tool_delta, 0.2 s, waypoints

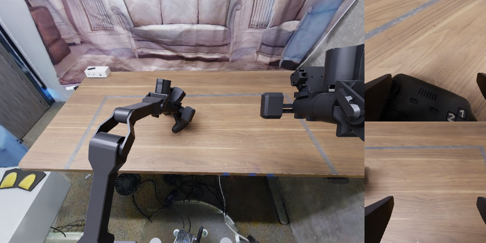R 279 323 359, 2 62 78, 100 1 -3, 86. L -1 551 603, 57 60 56, 72 -3 -69, 86. Camera 619, -2 73 68, 100 3 0

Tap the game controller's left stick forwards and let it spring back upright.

R500500500500500500501 L497503506501500498500
